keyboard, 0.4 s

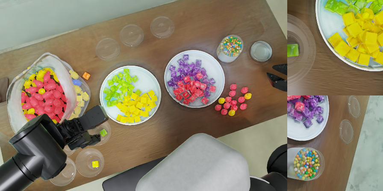R 416 902 296, -58 57 58, 72 2 70, 28. L -164 1003 113, 27 95 15, 48 0 -88, 26. Camera 1105, 0 97 23, 100 0 0

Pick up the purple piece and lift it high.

R> x1 L> a2 r5 s1 z10
